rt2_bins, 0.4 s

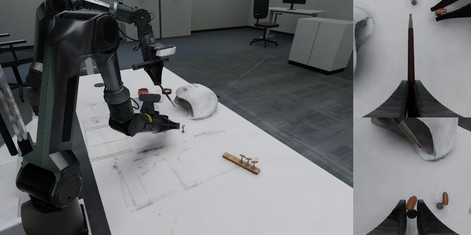R 353 -52 44, 76 44 -48, 57 -81 15, 10. L 380 71 154, 8 -29 -95, -97 -26 0, 6. Camera 58 -661 458, 42 76 -50, 88 -48 0

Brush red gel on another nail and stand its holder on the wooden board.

0 130 129 129 123 124 118 255 120 123 125 128 128 127 255
